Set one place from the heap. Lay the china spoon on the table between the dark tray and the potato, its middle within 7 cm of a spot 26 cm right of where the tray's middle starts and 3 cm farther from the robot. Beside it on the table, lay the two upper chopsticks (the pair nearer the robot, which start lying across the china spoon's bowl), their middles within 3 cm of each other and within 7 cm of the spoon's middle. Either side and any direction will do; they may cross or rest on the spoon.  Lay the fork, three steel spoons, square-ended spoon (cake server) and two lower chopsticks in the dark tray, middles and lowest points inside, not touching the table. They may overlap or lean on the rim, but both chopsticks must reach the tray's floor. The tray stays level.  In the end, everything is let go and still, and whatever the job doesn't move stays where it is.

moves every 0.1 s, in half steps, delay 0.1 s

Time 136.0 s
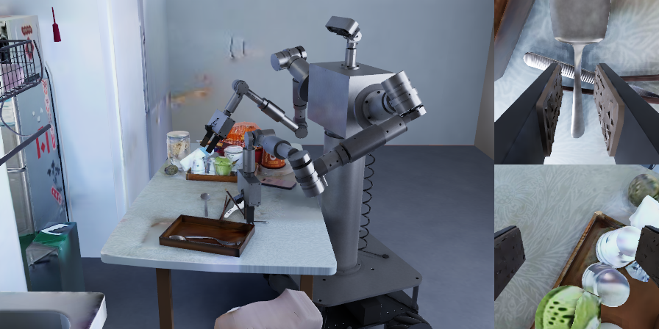C521 R457674779447582480464500593078e564666823 L504705669500600501472499596021e541620586

L500506500
L500506500
L500506500
L500506500
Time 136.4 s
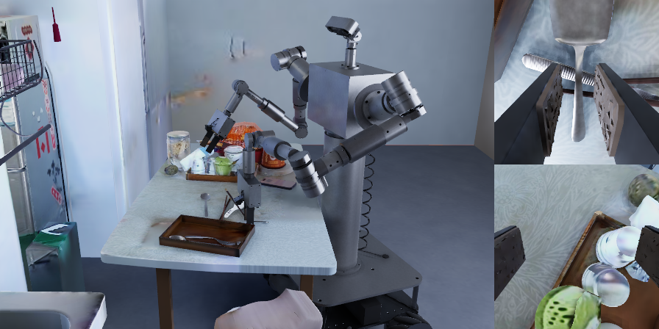C521 R457674779447582480464500593078e564666823 L504707669500600501471499596021e541621586

hold
L500504500
L500506500
L500504500
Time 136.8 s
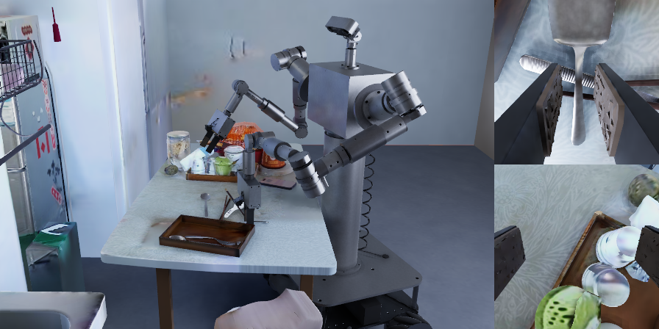C521 R457674779447582480464500593078e564666823 L504708669500600501471499596021e541621586

L500504500
L500504500
L500502500500500500494
L500500500500500500494
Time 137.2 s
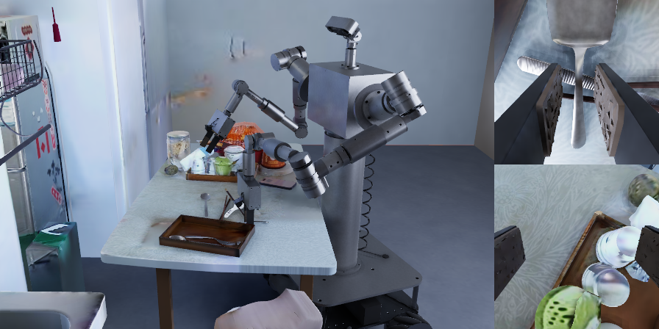C521 R457674779447582480464500593078e564666823 L504708669500600501471499596019e541622586

L500500500500500500491
L500500500500500500494
L500500500500500500492
L502500501500500500494
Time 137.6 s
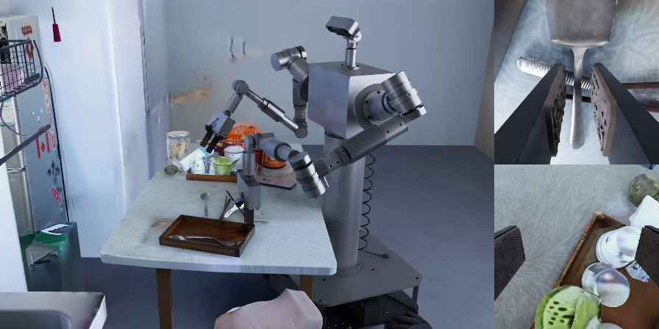C521 R457674779447582480464500593078e564666823 L504708669500600501471499596016e541622586

L500500500500500500495
L500500500500500500504
hold
hold
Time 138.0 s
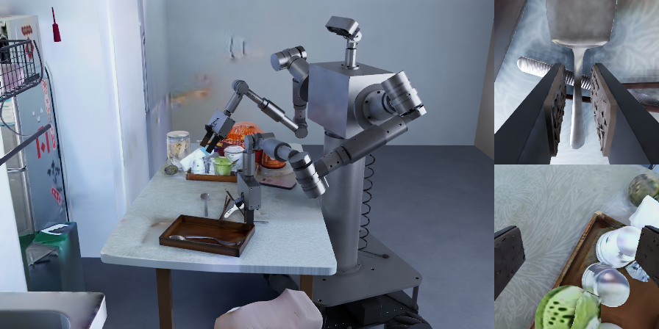C521 R457674779447582480464500593078e564666823 L504708669500600501471499596016e541622586

hold
L500500500500500500514
L500500500500500500505
hold
hold
